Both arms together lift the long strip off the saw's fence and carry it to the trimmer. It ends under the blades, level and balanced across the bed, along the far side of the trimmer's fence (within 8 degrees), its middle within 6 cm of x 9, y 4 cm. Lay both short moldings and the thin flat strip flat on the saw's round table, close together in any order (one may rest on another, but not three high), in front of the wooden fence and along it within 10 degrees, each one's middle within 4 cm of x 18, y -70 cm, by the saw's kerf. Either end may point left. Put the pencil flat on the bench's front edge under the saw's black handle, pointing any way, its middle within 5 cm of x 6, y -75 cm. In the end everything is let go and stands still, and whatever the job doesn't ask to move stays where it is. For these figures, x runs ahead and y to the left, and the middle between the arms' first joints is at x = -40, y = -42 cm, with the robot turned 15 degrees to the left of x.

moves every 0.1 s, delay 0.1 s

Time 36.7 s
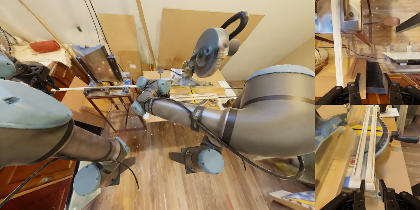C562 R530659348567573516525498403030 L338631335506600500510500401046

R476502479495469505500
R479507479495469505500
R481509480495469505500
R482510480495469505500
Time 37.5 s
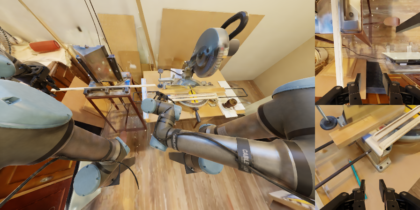C562 R515664333530584545587496450030 L338631335506600500510500401046

R484524486495470505500
R489527494496477503500
R493527499497484503500
R498527506498492501500
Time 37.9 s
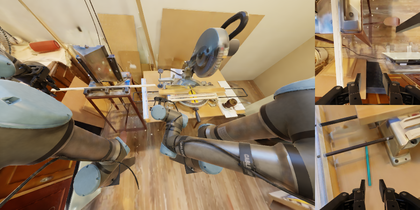C562 R509673329509588547598499482030 L338631335506600500510500401046

R500527509499495501500
R501517507
R501508503
hold
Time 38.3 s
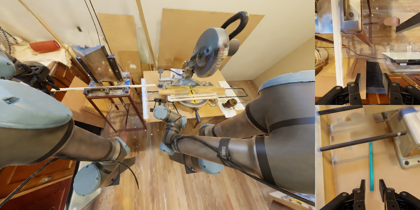C562 R509681332505588547599500489030 L338631335506600500510500401046

hold
R501509505
R501519510
R502522512
R502518510
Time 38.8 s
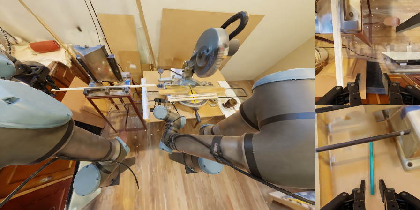C562 R509685334505588547599500489030 L338631335506600500510500401046

R501510506
R500506503
R499501501500500499469
R500500501500500499469
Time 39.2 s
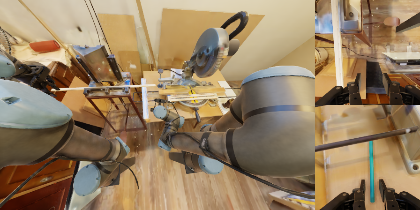C562 R509688336505588547599500489030 L338631335506600500510500401046

R500500501500500500470
R500500500500500500486
R500500500500500500492
R501500500500500500492
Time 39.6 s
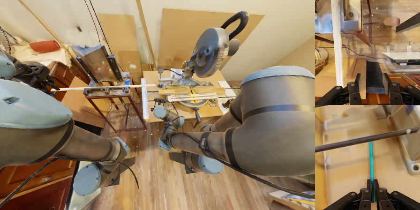C562 R509688336506588547599500489007 L338631335506600500510500401046

R500500500500500500492
hold
hold
hold
